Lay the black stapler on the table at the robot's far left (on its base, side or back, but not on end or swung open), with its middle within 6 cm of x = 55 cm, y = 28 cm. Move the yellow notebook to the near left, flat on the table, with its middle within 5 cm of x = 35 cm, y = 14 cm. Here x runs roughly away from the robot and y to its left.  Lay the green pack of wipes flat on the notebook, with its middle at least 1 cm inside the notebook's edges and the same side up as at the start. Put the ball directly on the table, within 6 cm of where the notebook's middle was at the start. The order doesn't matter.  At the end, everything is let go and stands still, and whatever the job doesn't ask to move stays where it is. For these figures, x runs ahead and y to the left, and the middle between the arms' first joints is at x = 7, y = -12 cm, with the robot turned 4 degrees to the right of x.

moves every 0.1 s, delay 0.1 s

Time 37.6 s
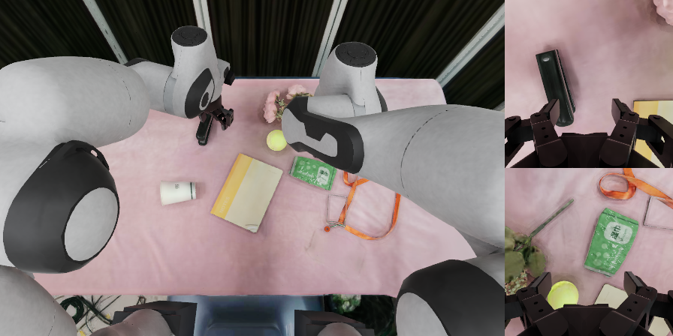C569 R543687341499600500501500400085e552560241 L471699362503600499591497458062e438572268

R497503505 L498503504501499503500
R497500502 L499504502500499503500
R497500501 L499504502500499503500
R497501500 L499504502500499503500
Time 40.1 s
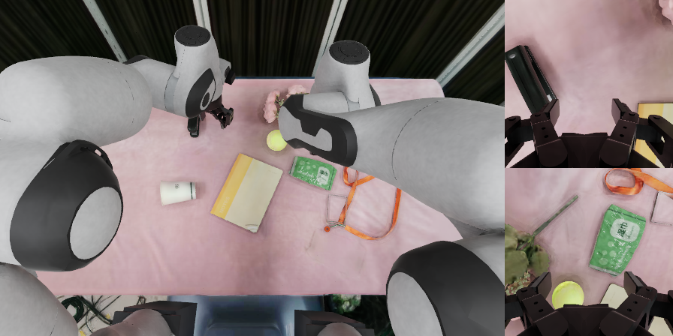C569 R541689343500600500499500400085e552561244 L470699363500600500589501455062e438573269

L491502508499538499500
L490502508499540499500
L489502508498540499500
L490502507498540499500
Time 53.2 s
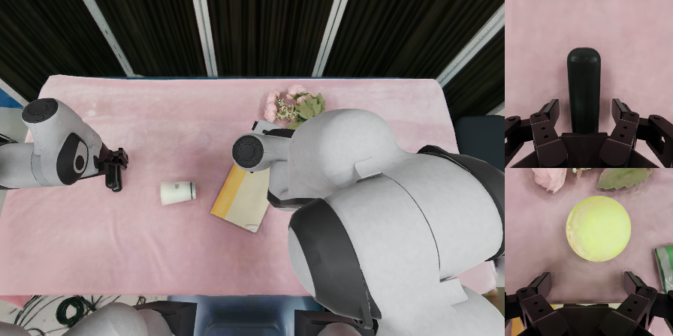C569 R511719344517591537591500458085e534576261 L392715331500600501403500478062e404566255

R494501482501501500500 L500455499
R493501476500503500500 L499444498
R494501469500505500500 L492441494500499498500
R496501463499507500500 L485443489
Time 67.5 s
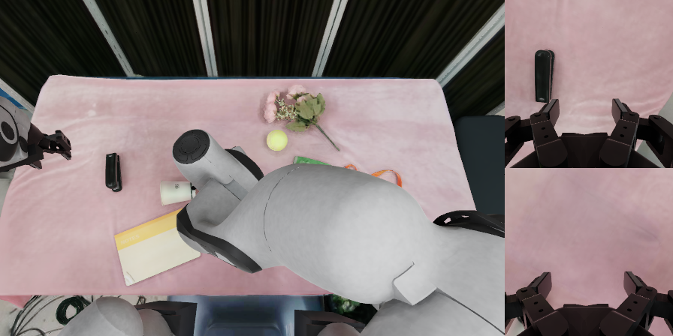C569 R485699306511599501552495415085e536560238 L372678323495600499407495463062e421555233

R552478578499464506500
R550481579498464505500
R550485579498465505500
R546493570497471504500
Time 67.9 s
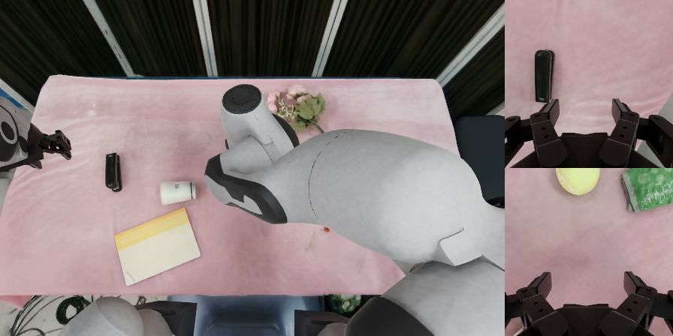C569 R500694327503600501579498439085e542562243 L372678323495600499407495463062e421555233

R541499561497477503500
R535505551498485501500
R530509544499491500500
R529511540500495499500
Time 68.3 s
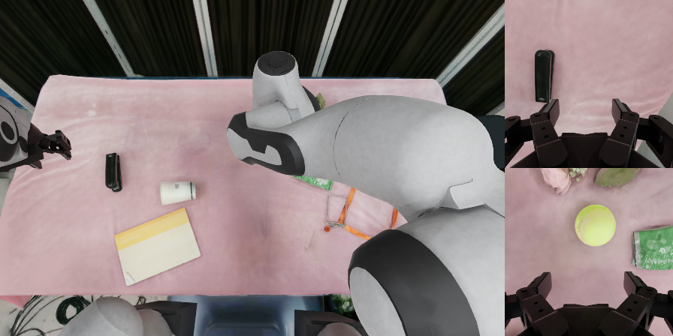C569 R511695344499600500590500456085e546566252 L372678323495600499407495463062e421555233

R531512539500496499500
R527506530500496498500
R523499522501497498500
R518493515501497498500
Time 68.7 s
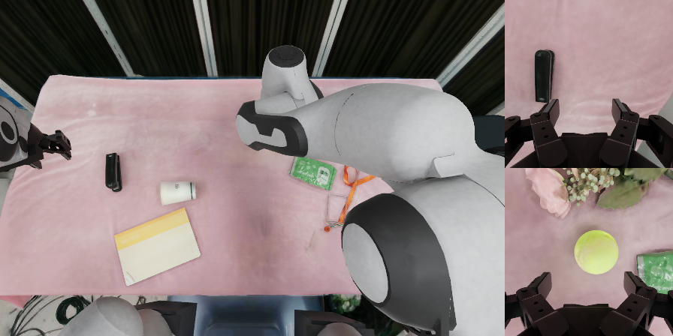C569 R515701351498600499591501457085e547572259 L372678323495600499407495463062e421555233

R516489510501497497500
R516487508501496497500
R517488508501496497500
R517488507501496497500
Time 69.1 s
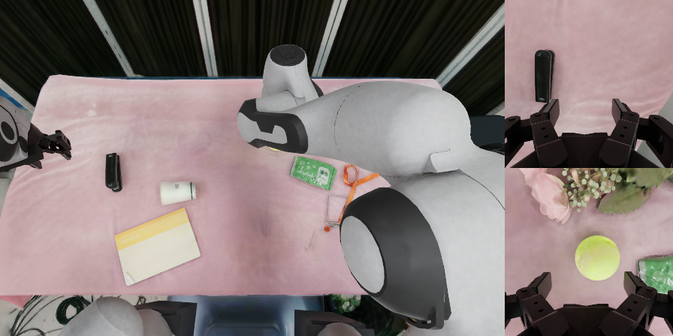C569 R515702353498600499590502457085e547573261 L372678323495600499407495463062e421555233

R517488507501497497500
R517488507501497497500
R517488507501497497500
R517488507501497497500
R517488507501497497500
R516489506501497497500
R513491504501497497500
R509494501
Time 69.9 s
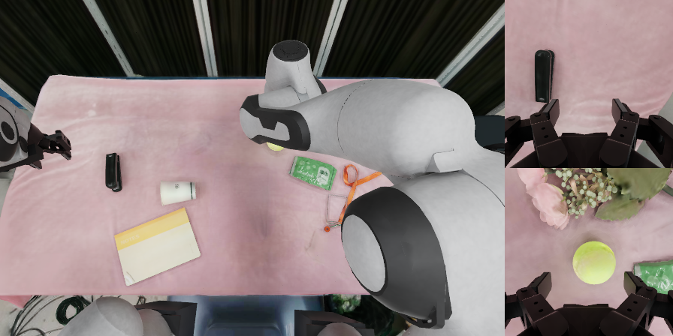C569 R517700355499600499591501459085e547573261 L372678323495600499407495463062e421555233

R505496499
R504497498
R504497498
R503497498
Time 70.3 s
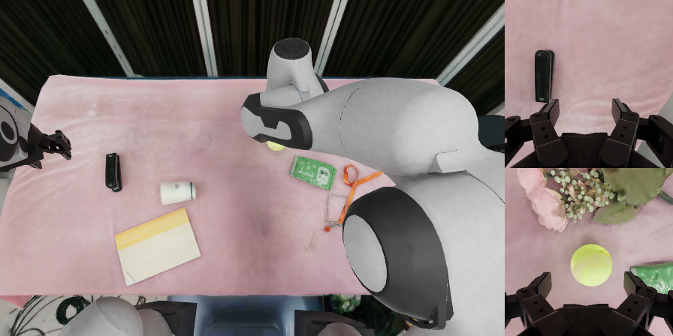C569 R518700355500600499592500460085e548573261 L372678323495600499407495463062e421555233

R503498498
R502498498
R502500497
R501501497
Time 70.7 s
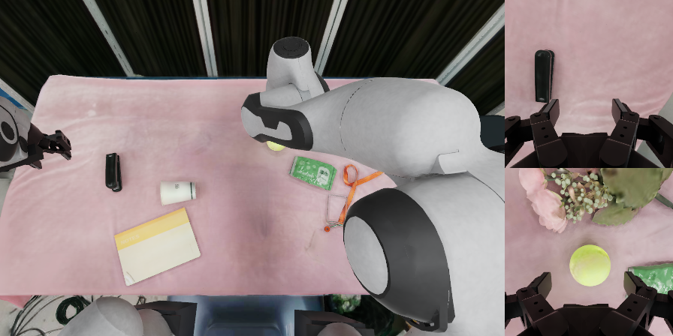C569 R519699355500600499592499461085e548572260 L372678323495600499407495463062e421555233

R501501497
R501501497
R501501497
R501501497
R501501497
R501501497
R501500498
hold
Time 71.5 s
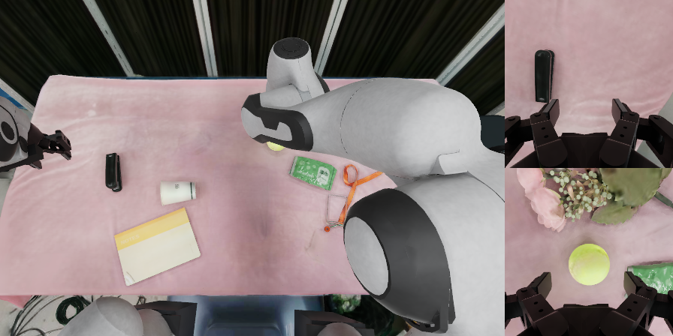C569 R519699354501600499592499461085e548572260 L372678323495600499407495463062e421555233

hold
hold
hold
hold
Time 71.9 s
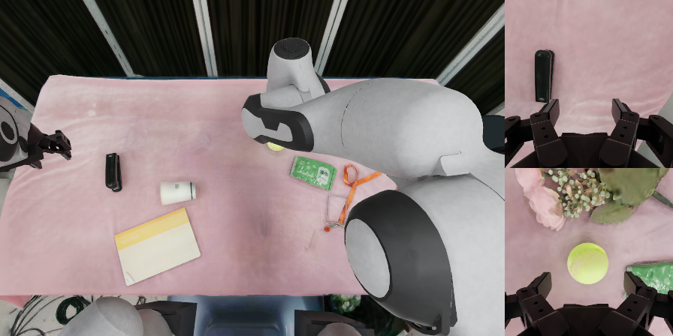C569 R519699354501600499592499461085e548572260 L372678323495600499407495463062e421555233

R499501501
R499501501
R499501501
hold
R500512501
R500522501
R500531502
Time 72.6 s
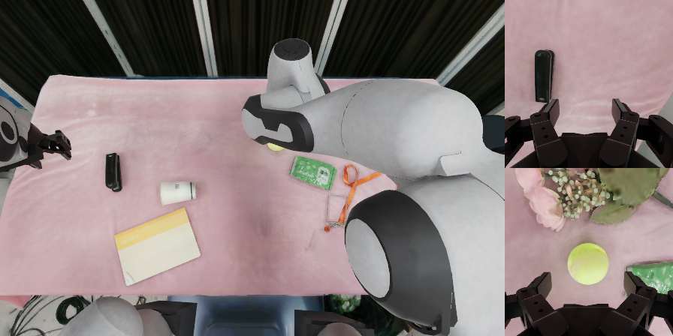C569 R519699354501600500592499461085e548572260 L372678323495600499407495463062e421555233

R500537503
R499535504
R498531505
R498525505
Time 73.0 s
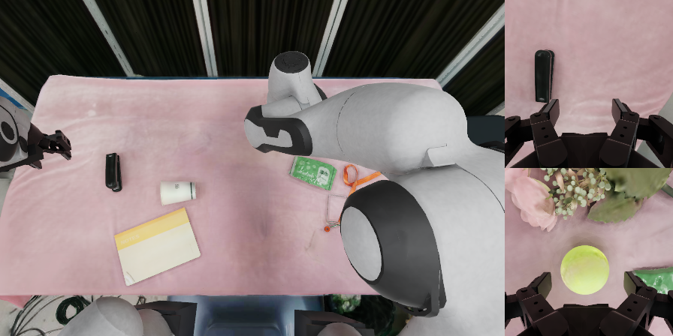C569 R520706353501600500592499461085e548574263 L372678323495600499407495463062e421555233

R497521506
R497514507
R497510507
R497507508
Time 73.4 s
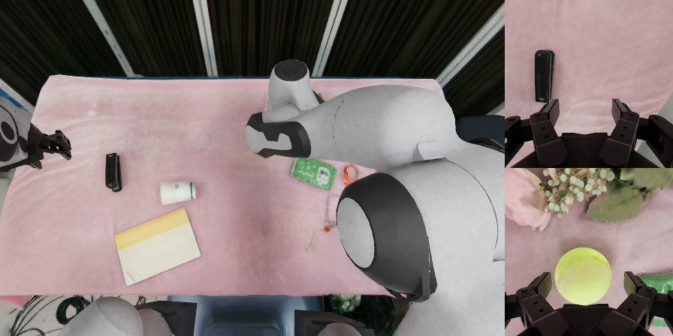C569 R520712353500600499592500461085e548577265 L372678323495600499407495463062e421555233

R497505508
R497505508
R497505508
R497505508
R497505508
R497505507
R498505506
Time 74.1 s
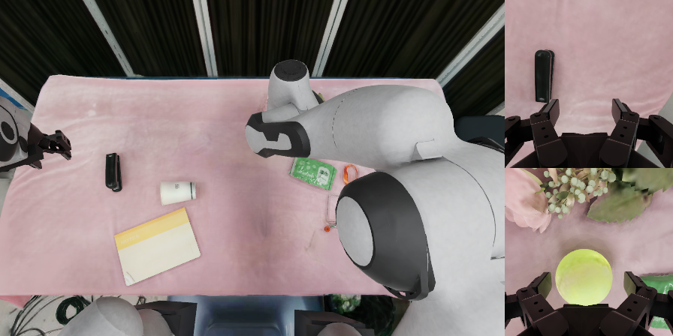C569 R520713353500600500592500461085e548578266 L372678323495600499407495463062e421555233

R498504503
R499502502
hold
hold
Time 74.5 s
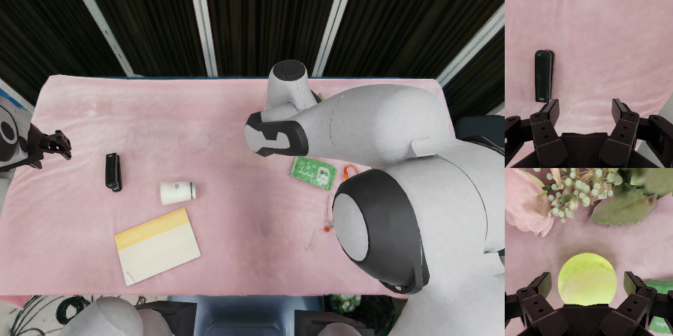C569 R519714354500600500592500461085e547579267 L372678323495600499407495463062e421555233

hold
hold
hold
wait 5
R501499499500501500460
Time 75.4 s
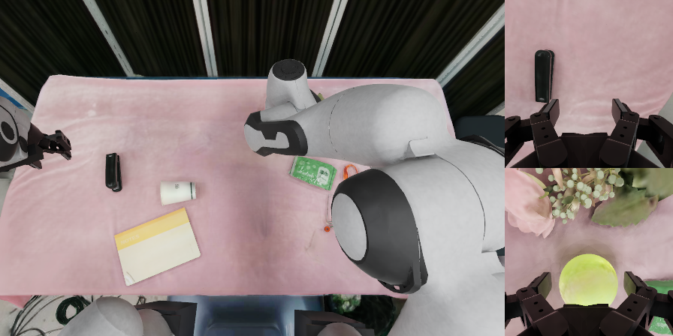C569 R519714355501600500592499461085e547579267 L372678323495600499407495463062e421555233

R500499499500500500460
R500500499500500500460
R500500499500500500460
R500501499500500500460
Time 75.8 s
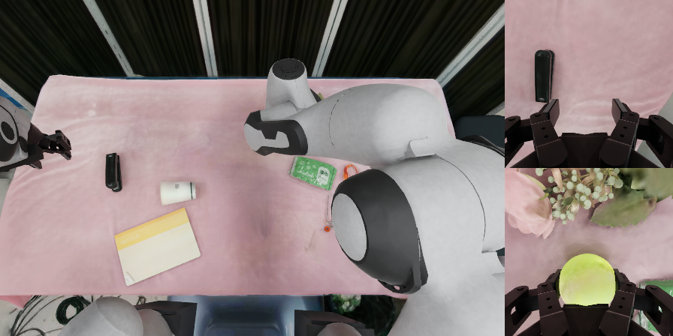C569 R519714355501600500592499460055e547579267 L372678323495600499407495463062e421555233

R500501499500500500460
R500501499500500500460
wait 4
R498486496
R497471493
R490461480500506501490
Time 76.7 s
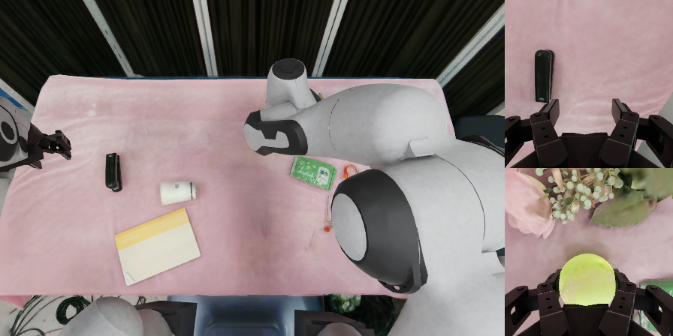C569 R519713355501600500592499460055e547578266 L372678323495600499407495463062e421555233

R483453467500513501490
R474461448500521501490
R467472431500527502490
R464483421499530502490
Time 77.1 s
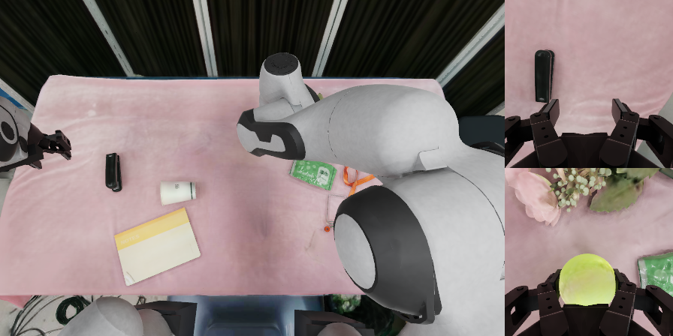C569 R514705350502600500585498448055e545573260 L372678323495600499407495463062e421555233

R464490419500531503490
R467494422501531503490
R470495425501531503490
R478503438501525503490
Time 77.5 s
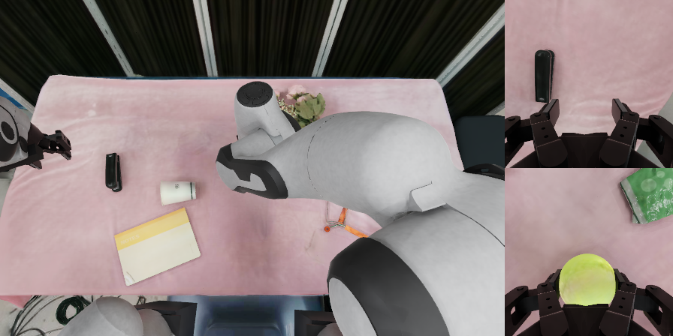C569 R502704329503600499565497424055e541566251 L372678323495600499407495463062e421555233

R485511452501520503490
R493517469501512504490
R499520483501507503490
R503519492501504503490
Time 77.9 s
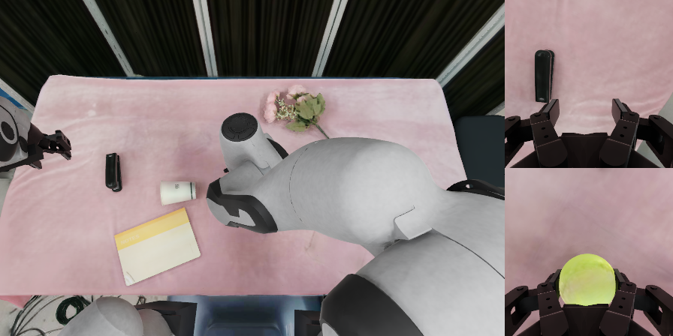C569 R496708315503600499550498414055e538564246 L372678323495600499407495463062e421555233

R502519497501503502490
R501513498
R500507498
R499502499
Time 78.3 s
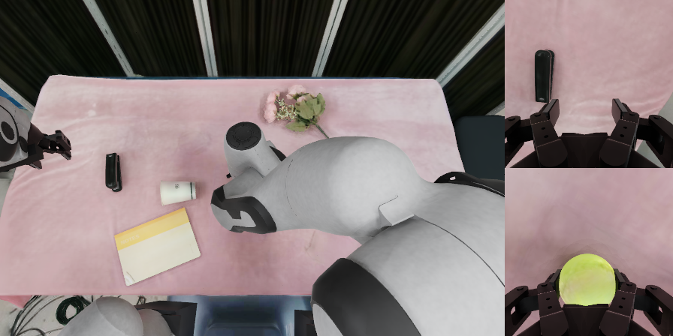C569 R497714314502600499548498412055e537566249 L372678323495600499407495463062e421555233

hold
hold
R499500499501500502530
R499500499501500502530
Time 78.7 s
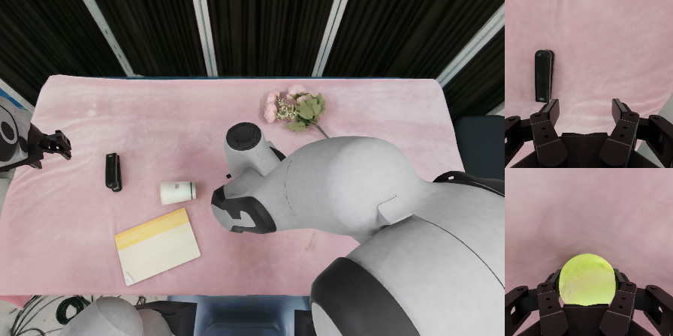C569 R496714314502600499548498412055e537566249 L372678323495600499407495463062e421555233

R500500499501500501530
R500500498500500501521
R500500498500500501508
R500500498
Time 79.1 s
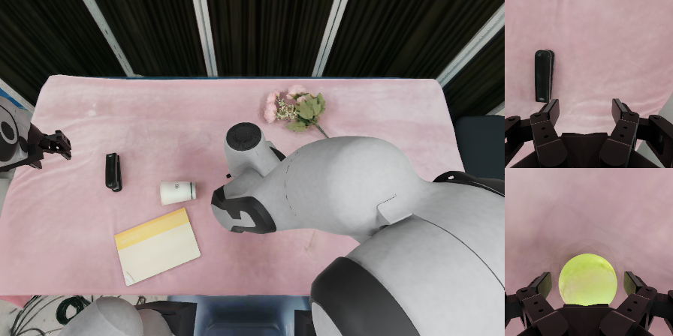C569 R496714315501600499548499412085e537566249 L372678323495600499407495463062e421555233

R500500498
R500500498
R500500498
R500500498
R500500498
R500500498
R501485498
R502469499
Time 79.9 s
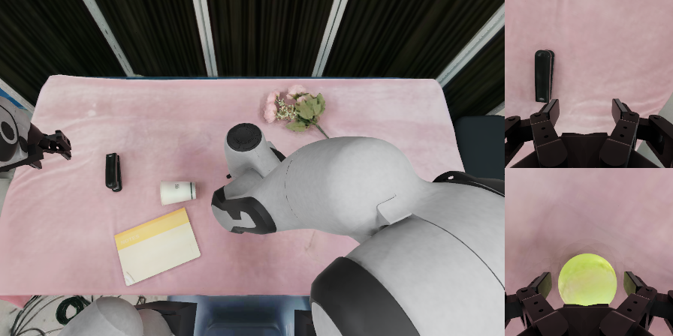C569 R496714314501600500548499412085e537566249 L372678323495600499407495463062e421555233

R507454502
R513443503
R523449507500510498500
R531460509500521497500
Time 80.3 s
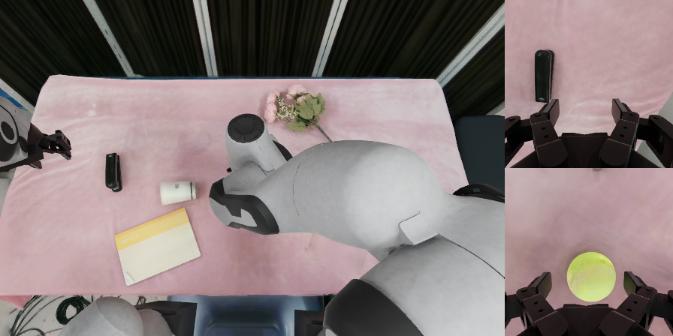C569 R497705317501600500547500412085e539563244 L372678323495600499407495463062e421555233

R539478511499530495500
R545493514499535494500
R549501517499536494500
R550504522499536493500
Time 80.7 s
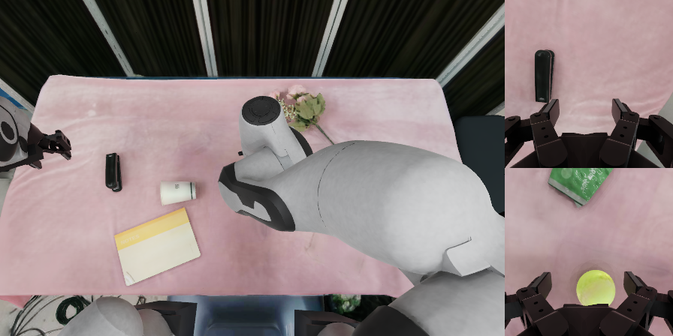C569 R508698320504600500519499402085e542560240 L372678323495600499407495463062e421555233

R550506525499535492500
R549508527499535491500
R545512528499530492500
R542516527499526493500
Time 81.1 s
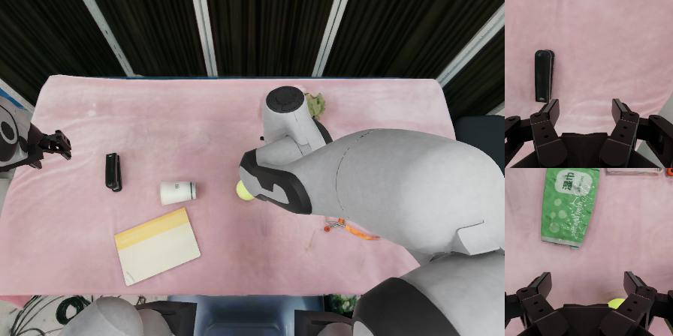C569 R523700326509600497482499402085e544561243 L372678323495600499407495463062e421555233

R537522525499516495500
R534525523499509496500
R523519518499504497500
R514511514500501497500
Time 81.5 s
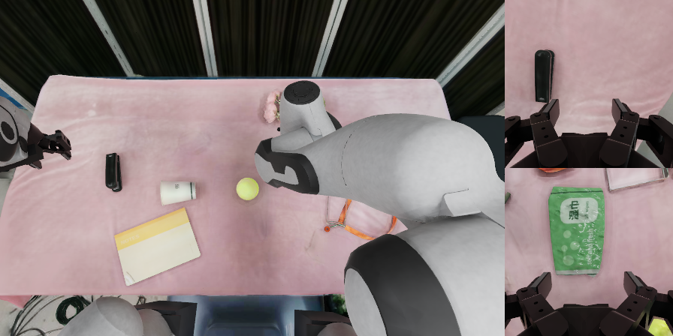C569 R533706330511599495465499406085e544564249 L372678323495600499407495463062e421555233

R506504511
R503499509
R502497508
R502497507
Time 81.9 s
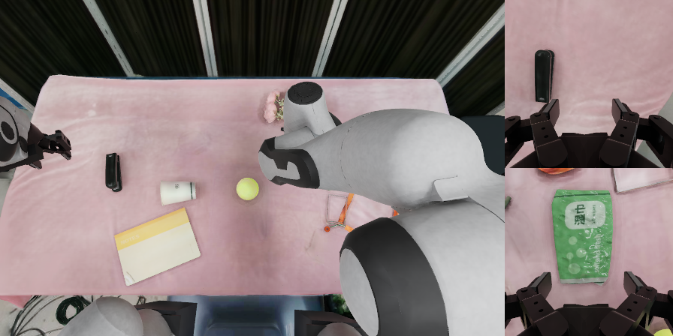C569 R535709332511599494464499407085e545566252 L372678323495600499407495463062e421555233

R502497507
R502498505
R502499503
R502500502
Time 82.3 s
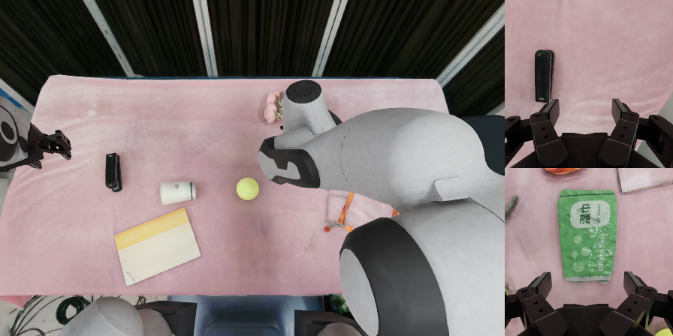C569 R535708333512599495465500406085e545566252 L372678323495600499407495463062e421555233

R502500501
R502500501
R502500501
R502500501
R502500501
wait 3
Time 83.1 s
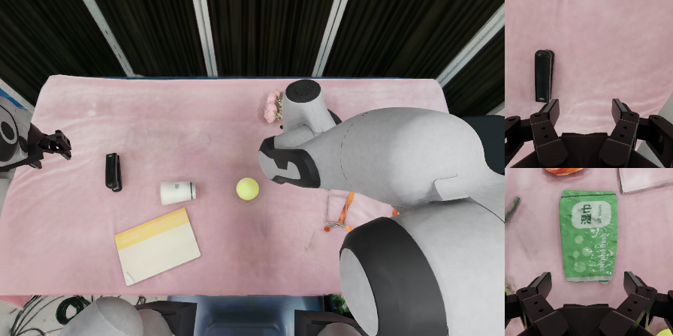C569 R535708334513599495465500406085e544566252 L372678323495600499407495463062e421555233

hold
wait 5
R504510498
R509520496500501500500
R511525496
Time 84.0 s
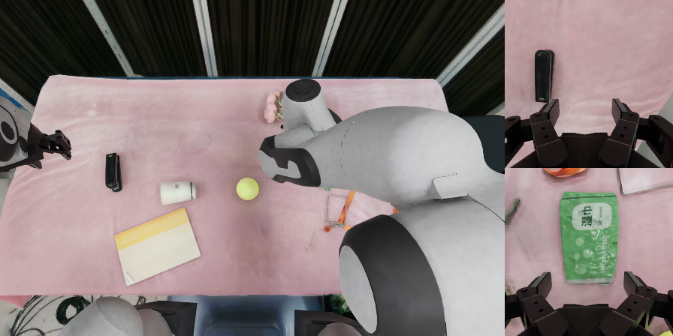C569 R536709333514599494464499407085e545567253 L372678323495600499407495463062e421555233

R511527496
R510524497
R509520497
R506512498
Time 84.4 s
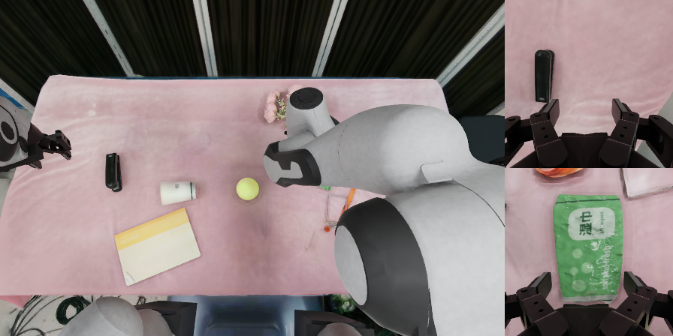C569 R539716332514599493463498407085e545570257 L372678323495600499407495463062e421555233

R504506499
R503501499
R502499500
R502499500
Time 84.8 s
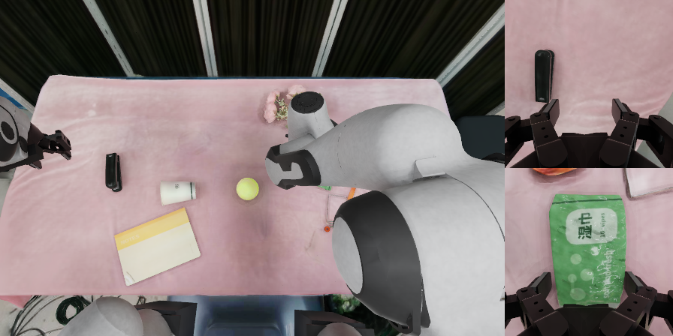C569 R540719332514599493463498407085e545571259 L372678323495600499407495463062e421555233

R502499499
R502499499
R502499499
R502499499
R502499499
R503499498
R502499497
R501498497
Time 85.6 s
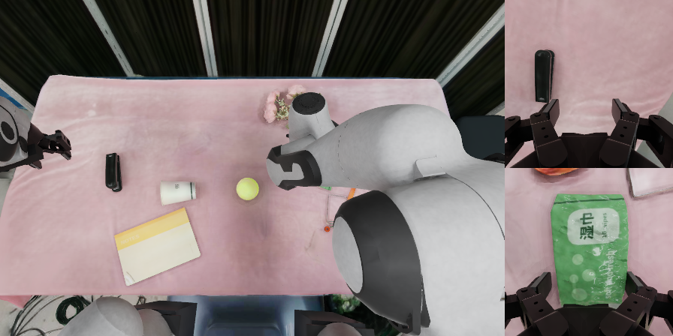C569 R541719332513599494463499407085e545571259 L372678323495600499407495463062e421555233

R500498498
R499497498
R499497498
R499497498500500500460
R499497498500500500460
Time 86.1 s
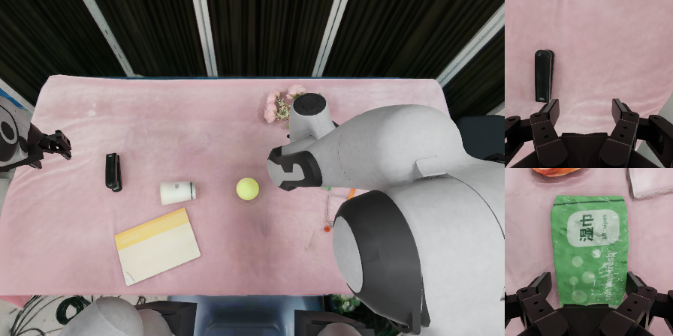C569 R541719332513599494463500407085e545571259 L372678323495600499407495463062e421555233

R499497498500500500460
R499499496500500500460
R499500496500500500460
R499499498500500500460
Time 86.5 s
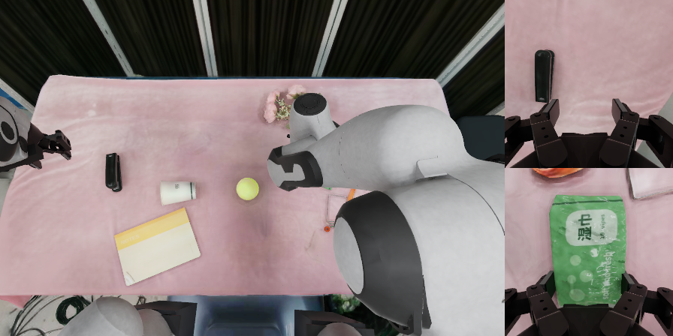C569 R541719332513599495463500407071e545571258 L372678323495600499407495463062e421555233

R499499498
R499499498
R499499498
R499499498
R498485497
R497471497
R495458495
R493448493
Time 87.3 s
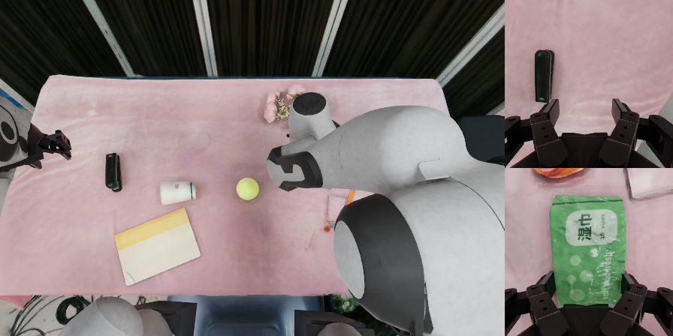C569 R540716332514599495464500407071e545570256 L372678323495600499407495463062e421555233

R481447485499502500490
R470451476499503501490
R450464462499505501490
R435475452499506502490
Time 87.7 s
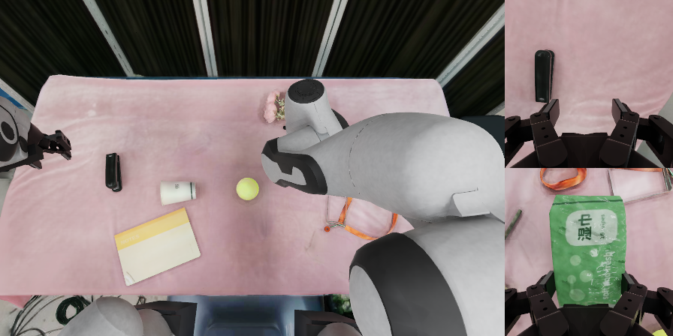C569 R536703330515599496463502407071e545563247 L372678323495600499407495463062e421555233

R426484446498507502490
R424487444498507502490
R424490447498508502490
R425491451498508502490
